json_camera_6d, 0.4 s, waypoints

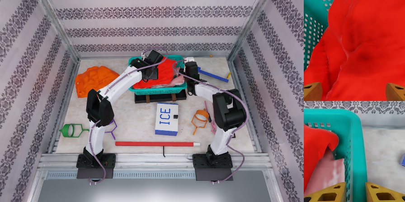R 198 -188 1024, -5 -50 86, 100 -4 4, 16. L -25 -152 946, -1 -11 99, 100 -1 1, 61. Camera 945, -2 -50 -87
{"right": {"position": [0.198, -0.188, 1.024], "rotation": [-0.016, -0.862, -0.506, 0.999, -0.039, 0.036], "gripper": 0.016}, "left": {"position": [-0.025, -0.152, 0.946], "rotation": [-0.008, -0.994, -0.110, 1.000, -0.010, 0.014], "gripper": 0.061}}

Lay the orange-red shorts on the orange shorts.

{"right": {"position": [0.198, -0.188, 1.024], "rotation": [-0.014, -0.861, -0.509, 0.998, -0.039, 0.039], "gripper": 0.001}, "left": {"position": [-0.015, -0.165, 0.937], "rotation": [-0.053, -0.983, -0.175, 0.999, -0.052, -0.007], "gripper": 0.060}}
